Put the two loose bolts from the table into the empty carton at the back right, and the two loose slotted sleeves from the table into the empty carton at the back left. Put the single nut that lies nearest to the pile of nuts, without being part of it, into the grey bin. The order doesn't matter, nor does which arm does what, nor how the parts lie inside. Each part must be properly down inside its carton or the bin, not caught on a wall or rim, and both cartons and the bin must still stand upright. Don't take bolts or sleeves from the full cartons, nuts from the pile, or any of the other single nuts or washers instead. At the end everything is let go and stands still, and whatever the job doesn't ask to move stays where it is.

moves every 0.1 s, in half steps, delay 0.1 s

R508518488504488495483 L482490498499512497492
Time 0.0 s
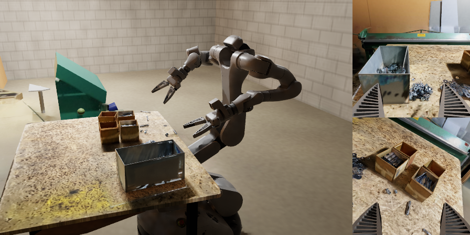C520 R470651764430566473440466572119e556614854 L514659641412535469466500594119e667622698

R520536475508476490483 L465482498499526497492
R533562456514462484460e461472503 L418468496489544496476
R545582440519452477466e434450502 L384466492478556490480e389632275
R560590439525450471460 L358478492464556483470e347588216
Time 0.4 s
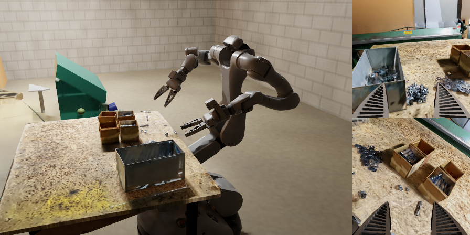C520 R476663754447576463420469551064e548609853 L502657640409541492494507600089e654633675

R553576447528452474477 L353494490449552475479
R528546463522466485483 L371512488445544463473
R512520479515478493495 L389518479445536459483
R509512486508486494494 L420504467454522469485
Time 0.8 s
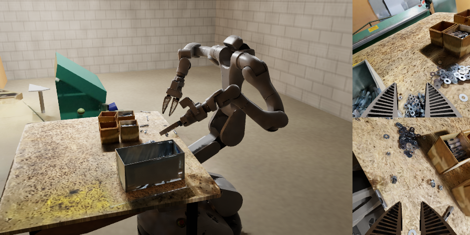C520 R488677747471589465406478525033e531599849 L476664643422563506533533588048e621633628

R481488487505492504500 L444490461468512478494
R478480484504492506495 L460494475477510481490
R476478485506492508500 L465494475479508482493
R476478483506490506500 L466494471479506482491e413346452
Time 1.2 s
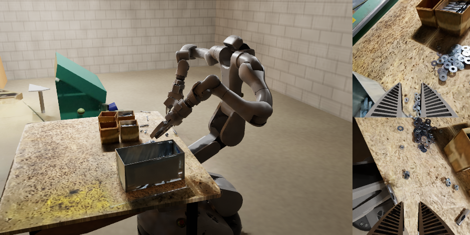C520 R490680746475591467404480518026e523602846 L469669643435576504550539577034e595612610

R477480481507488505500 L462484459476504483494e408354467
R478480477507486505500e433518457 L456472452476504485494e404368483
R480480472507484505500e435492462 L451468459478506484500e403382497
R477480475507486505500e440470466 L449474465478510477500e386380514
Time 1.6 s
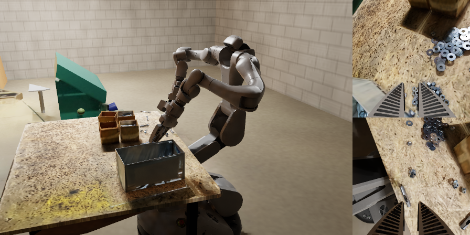C520 R492682744481594471402483509026e514604840 L467675640449586496560539569026e576589607

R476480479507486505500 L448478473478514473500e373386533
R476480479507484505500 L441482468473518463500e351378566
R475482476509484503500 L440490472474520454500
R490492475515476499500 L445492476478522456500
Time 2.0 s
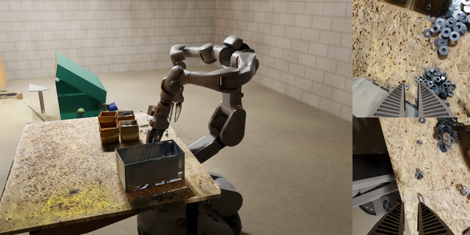C520 R495684743488597478401487497026e502597831 L464682633479597486579525557026e551571617

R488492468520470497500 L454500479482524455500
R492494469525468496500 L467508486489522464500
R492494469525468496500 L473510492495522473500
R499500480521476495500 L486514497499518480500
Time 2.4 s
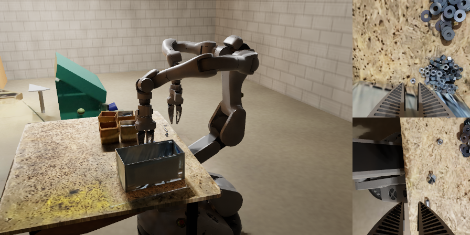C520 R497686738498600493403497475026e489586816 L459684629504598480590505542026e530563639

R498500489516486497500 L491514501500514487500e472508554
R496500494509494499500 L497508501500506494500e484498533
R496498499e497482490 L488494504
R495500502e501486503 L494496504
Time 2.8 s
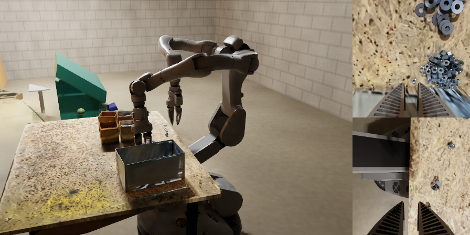C520 R497686737500600501405501468026e484581805 L459686628509597479593500537026e526565647

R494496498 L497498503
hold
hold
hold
